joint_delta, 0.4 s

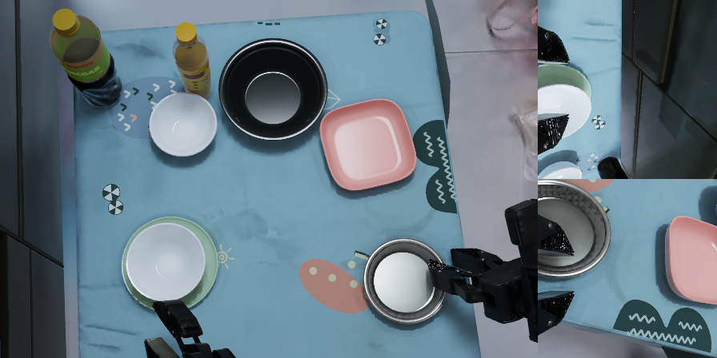R joints 7 -65 34 -110 -72 24 -7, 313 -239 28, 41 42 -81, 32 -90 -30, 8. L joints 22 11 -49 -103 35 -54 75, 257 158 104, 62 47 -62, 78 -30 55, 19. Camera 163 23 1158, 25 -2 -97, -9 -100 0

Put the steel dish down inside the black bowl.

R524426467422428494463492 L500500500500500500500501
